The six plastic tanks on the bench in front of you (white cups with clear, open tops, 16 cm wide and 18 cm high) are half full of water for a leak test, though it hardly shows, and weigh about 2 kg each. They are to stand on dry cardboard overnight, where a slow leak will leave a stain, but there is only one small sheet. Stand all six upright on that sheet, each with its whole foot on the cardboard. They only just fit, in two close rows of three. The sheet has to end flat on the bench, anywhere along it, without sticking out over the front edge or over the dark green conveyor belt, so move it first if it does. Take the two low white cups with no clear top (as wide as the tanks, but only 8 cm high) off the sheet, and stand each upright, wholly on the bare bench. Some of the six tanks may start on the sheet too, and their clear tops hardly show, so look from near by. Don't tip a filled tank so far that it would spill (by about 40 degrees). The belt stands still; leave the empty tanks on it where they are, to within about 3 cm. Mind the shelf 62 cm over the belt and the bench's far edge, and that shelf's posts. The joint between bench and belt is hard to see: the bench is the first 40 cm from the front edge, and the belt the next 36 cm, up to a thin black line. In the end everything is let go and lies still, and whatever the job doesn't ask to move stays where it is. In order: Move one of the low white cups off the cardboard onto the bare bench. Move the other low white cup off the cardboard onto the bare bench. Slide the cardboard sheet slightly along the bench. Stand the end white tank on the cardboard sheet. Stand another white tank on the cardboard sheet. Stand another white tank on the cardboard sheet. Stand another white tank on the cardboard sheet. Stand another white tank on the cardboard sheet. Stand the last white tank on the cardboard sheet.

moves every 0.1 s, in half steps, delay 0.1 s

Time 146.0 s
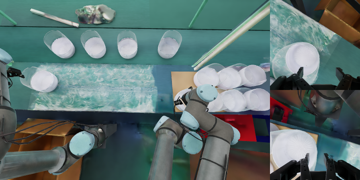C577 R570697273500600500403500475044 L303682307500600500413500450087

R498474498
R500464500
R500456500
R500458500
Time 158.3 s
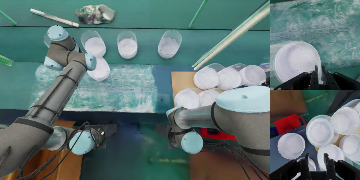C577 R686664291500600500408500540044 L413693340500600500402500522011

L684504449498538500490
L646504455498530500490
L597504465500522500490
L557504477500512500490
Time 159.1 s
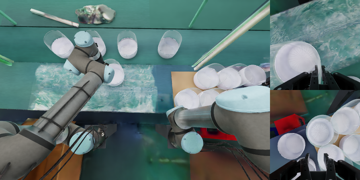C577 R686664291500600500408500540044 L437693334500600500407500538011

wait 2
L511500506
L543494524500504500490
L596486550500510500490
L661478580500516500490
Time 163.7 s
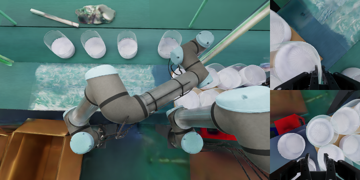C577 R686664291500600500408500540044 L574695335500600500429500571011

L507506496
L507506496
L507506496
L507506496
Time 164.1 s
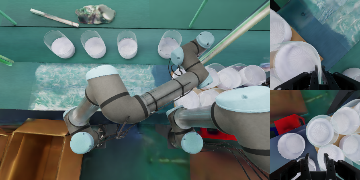C577 R686664291500600500408500540044 L575696334500600500429500571011

L505506497
L504506497
L504508497
L502508498
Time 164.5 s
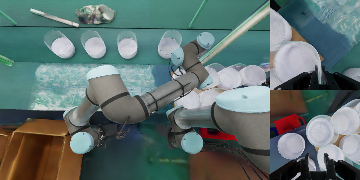C577 R686664291500600500408500540044 L575696334500600500429500571011

L502510498
L500510498
L500508498
L500506498
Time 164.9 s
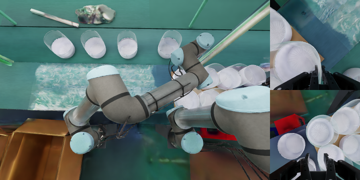C577 R686664291500600500408500540044 L575697334500600500429500571011

L500504498
hold
hold
L500502500500500500533
L500500500500500500533
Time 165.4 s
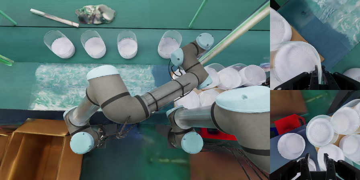C577 R686664291500600500408500540044 L575697334500600500429500571011

L500500500498500500533
L500500500498500500533
L498498500498500502525
L498496500500500502509
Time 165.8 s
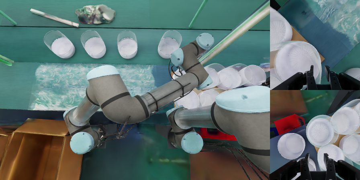C577 R686664291500600500408500540044 L576697334501600500429500571044

L496486501
L498476500
L498464500
L500454500
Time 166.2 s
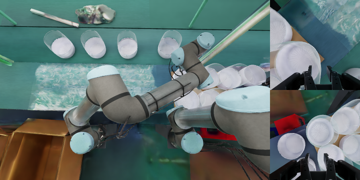C577 R686664291500600500408500540044 L575696334500600500429500571044

L500454500
L500452500
L502452500
L502450500
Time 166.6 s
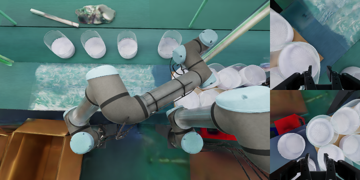C577 R686664291500600500408500540044 L575691334499600500429500571044

L502448500
L500452500
L500452500
L500452500
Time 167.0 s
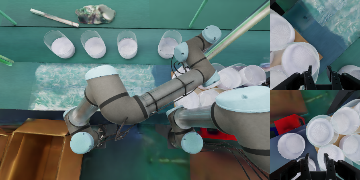C577 R686664291500600500408500540044 L575685334499600500429500571044

L500450500
L500448500
L500452500
L500464500
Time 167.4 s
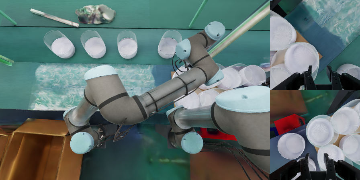C577 R686664291500600500408500540044 L575680334499600500429500571044

L500474500
L500484500
L500490500
L500492500
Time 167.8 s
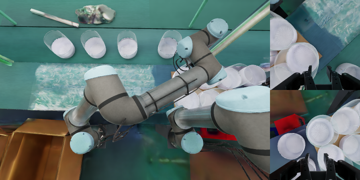C577 R686664291500600500408500540044 L575677334499600500429500571044

L500494500
L500494500
hold
hold
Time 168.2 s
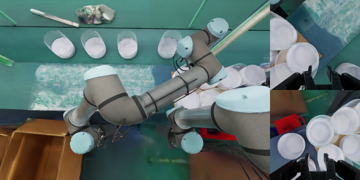C577 R686664291500600500408500540044 L575677334500600500429500571044

hold
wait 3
L491496498
L463482489
L420464477498498500500
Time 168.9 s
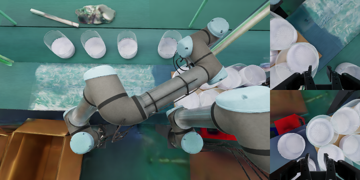C577 R686664291500600500408500540044 L575676334500600500429500571044

L370448462498496500500
L323438449500494500500
L287438434500492500500
L266446422500492500500
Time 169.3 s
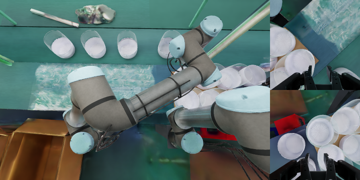C577 R686664291500600500408500540044 L559669329500600500428500570044

L268462418500492500500
L289478422500492500500
L334490435
L387498455
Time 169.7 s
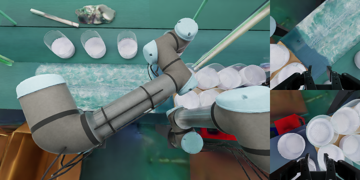C577 R686664291500600500408500540044 L532664320500600500426500567044

L434502474
L465504487
L483504495
L491504498
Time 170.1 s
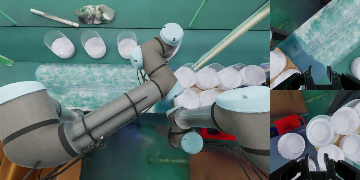C577 R686664291500600500408500540044 L525664316500600500425500567044

L494502499
L496502501
hold
hold
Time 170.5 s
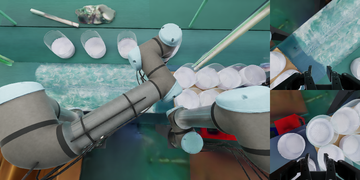C577 R686664291500600500408500540044 L524664316500600500425500566044

hold
hold
hold
hold
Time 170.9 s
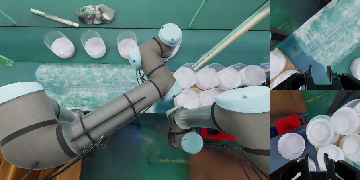C577 R686664291500600500408500540044 L524664316500600500425500566044

hold
hold
hold
hold
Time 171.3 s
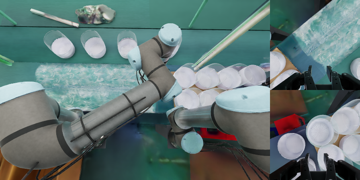C577 R686664291500600500408500540044 L524664316500600500425500566044

hold
hold
hold
hold
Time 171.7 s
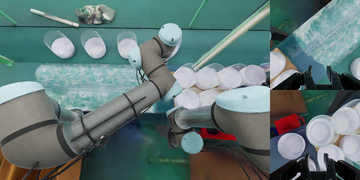C577 R686664291500600500408500540044 L524664316500600500425500566044

done
